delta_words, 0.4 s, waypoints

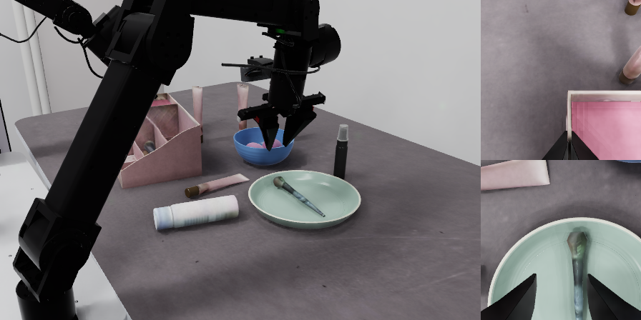R 68 305 769, -9 97 24, 88 -4 48, 34. L -214 304 1086, 59 77 24, 38 0 -92, 2. Camera 415, 0 40 92, 100 0 0

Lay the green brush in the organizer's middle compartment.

R right 40 down 30 near 22 ccw 3 tipleft 2 open 1 L right 0 close 2
